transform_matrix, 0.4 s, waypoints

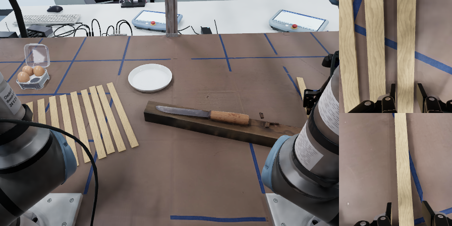R 358 -446 80, 28 -8 -96, -27 -96 0, 45. L 361 588 22, 0 0 -100, -41 91 0, 30. Camera -149 -14 601, 70 3 -71, 2 -100 -3
right matrix: 0.922 -0.268 0.279 0.358 -0.256 -0.964 -0.078 -0.446 0.290 0.000 -0.957 0.080; gripper: 0.045
left matrix: -0.910 -0.414 -0.005 0.361 -0.414 0.910 0.001 0.588 0.004 0.003 -1.000 0.022; gripper: 0.030

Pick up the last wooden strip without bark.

right matrix: 0.921 -0.269 0.280 0.366 -0.258 -0.963 -0.075 -0.448 0.290 -0.003 -0.957 0.046; gripper: 0.042
left matrix: -0.871 -0.492 -0.005 0.382 -0.492 0.871 0.000 0.528 0.004 0.003 -1.000 0.092; gripper: 0.046
